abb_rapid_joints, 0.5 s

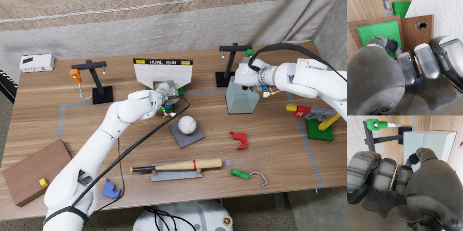R joints -5 -66 -41 -105 -39 34 49, 608 -250 268, 36 -41 -84, -76 -65 -1, 17, tips -46 -147 237, -45 -173 238, -21 -138 141, 0 -139 138, 20 -145 131. L joints 2 24 60 -69 82 -33 -23, 694 39 85, 49 36 -79, 60 -80 1, 23, tips -50 146 234, -50 178 235, -21 140 139, 0 142 135, 20 148 127. Camera 115 69 1030, 47 -6 -88, -13 -99 0
T_ROB_R: MoveAbsJ [-5.3,-65.8,-40.6,-105.2,-38.6,34.3,49.0], vmax, fine, tool0;
T_ROB_R: g_MoveTo 17.0;
T_ROB_R: Set_thumb [-45.8,-147.1,236.9];
T_ROB_R: Set_index [-44.8,-172.7,237.6];
T_ROB_R: Set_middle [-20.6,-137.7,140.9];
T_ROB_R: Set_ring [0.3,-139.1,137.9];
T_ROB_R: Set_little [20.0,-145.0,130.7];
T_ROB_L: MoveAbsJ [1.7,23.7,59.9,-68.9,82.5,-33.5,-22.7], vmax, fine, tool0;
T_ROB_L: g_MoveTo 23.0;
T_ROB_L: Set_thumb [-49.8,145.5,233.7];
T_ROB_L: Set_index [-49.8,178.2,234.9];
T_ROB_L: Set_middle [-20.6,139.9,139.4];
T_ROB_L: Set_ring [0.2,141.7,135.5];
T_ROB_L: Set_little [19.5,147.8,127.1];

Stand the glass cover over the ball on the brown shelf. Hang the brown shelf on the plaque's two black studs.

T_ROB_R: MoveAbsJ [-5.2,-65.8,-40.5,-105.3,-38.6,34.2,49.1], vmax, fine, tool0;
T_ROB_R: g_MoveTo 0.0;
T_ROB_R: Set_index [-44.7,-172.3,237.5];
T_ROB_L: MoveAbsJ [1.0,23.2,60.4,-68.3,82.6,-34.1,-22.5], vmax, fine, tool0;
T_ROB_L: g_MoveTo 0.0;
T_ROB_L: Set_thumb [-49.7,145.6,233.7];
T_ROB_L: Set_index [-49.5,177.4,234.7];
